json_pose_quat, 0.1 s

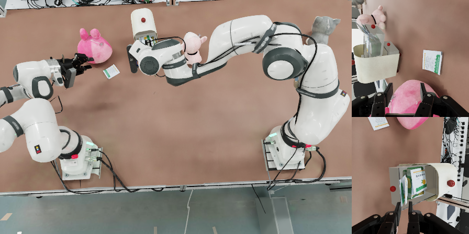R 430 134 224, 71 9 -70, 69 9 71, 17. L 438 465 142, 49 -66 -56, -29 49 -82, 52. Camera -276 21 1161, 35 0 -94, -4 -100 -2
{"right": {"position": [0.430, 0.134, 0.224], "rotation": [0.257, 0.609, 0.692, 0.289], "gripper": 0.017}, "left": {"position": [0.438, 0.465, 0.142], "rotation": [0.161, -0.253, 0.847, -0.438], "gripper": 0.052}}

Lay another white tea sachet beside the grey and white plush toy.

{"right": {"position": [0.450, 0.132, 0.203], "gripper": 0.018}, "left": {"position": [0.438, 0.466, 0.141], "rotation": [0.161, -0.254, 0.848, -0.436]}}
